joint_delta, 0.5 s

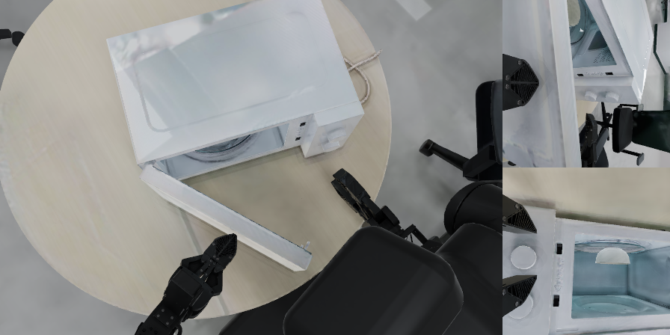R joints 40 -45 52 -125 52 63 -49, 214 -229 112, 99 -7 -12, 12 2 99, 52. L joints -31 82 -65 -143 45 13 -16, 260 40 214, 17 -86 -48, -98 -18 -1, 0. Camera 184 55 1097, 17 -16 -97, -67 -74 0

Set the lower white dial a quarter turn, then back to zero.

R413558614654942759947501 L505225546480596769775500
